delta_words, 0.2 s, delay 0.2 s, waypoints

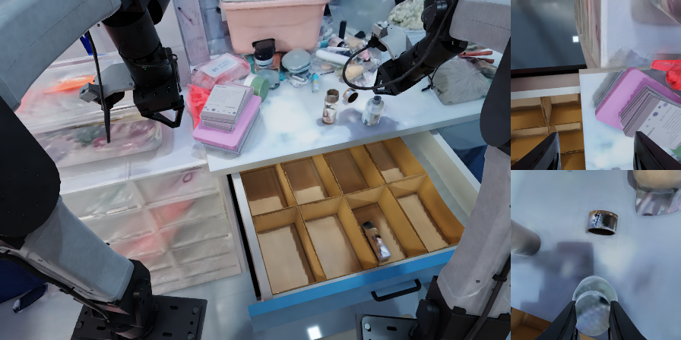R 256 461 559, -26 86 44, 82 -4 57, 22. L -164 374 409, 2 99 15, -23 -14 96, 48. Camera 567, -4 80 59, 100 5 0

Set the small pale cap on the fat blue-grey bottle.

R right 5 down 5 near 1 tipnear 1 cw 1 close 11 L up 1 tipaway 0 open 1
